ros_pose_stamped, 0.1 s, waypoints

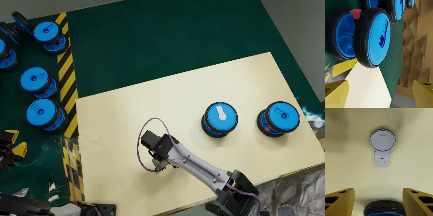R 252 -35 69, 18 -29 -94, 81 59 -3, 51. L 254 573 174, 89 -16 -43, 43 -5 90, 68. Camera 109 26 956, 35 2 -93, 5 -100 0
right_pose: {position: {x: 0.2516, y: -0.0354, z: 0.0689}, orientation: {x: 0.442, y: 0.880, z: -0.093, w: 0.148}}
right_gripper: {position: 0.0510}
left_pose: {position: {x: 0.2539, y: 0.5733, z: 0.1745}, orientation: {x: 0.643, y: 0.551, z: 0.338, w: 0.410}}
left_gripper: {position: 0.0678}

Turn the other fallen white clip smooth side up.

right_pose: {position: {x: 0.2540, y: -0.0335, z: 0.0324}, orientation: {x: 0.439, y: 0.869, z: -0.111, w: 0.201}}
right_gripper: {position: 0.0506}
left_pose: {position: {x: 0.2539, y: 0.5733, z: 0.1745}, orientation: {x: 0.640, y: 0.551, z: 0.340, w: 0.414}}
left_gripper: {position: 0.0692}
